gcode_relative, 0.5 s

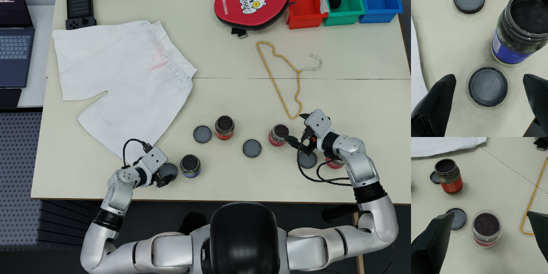R 319 -171 159, 56 64 -53, 74 -67 -1, 72. L 239 183 68, 42 -54 -73, -78 -63 2, 65. Camera -17 58 1109, 31 1 -95, -1 -100 -1

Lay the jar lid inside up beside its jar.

T1 G91 G1 X0.1 Y-8.6 Z-3.2 A-2.6 B-2.3 C-1.1 S72.6
T2 G91 G1 X0.0 Y0.5 Z20.1 A-2.3 B-1.6 C-0.3 S65.7
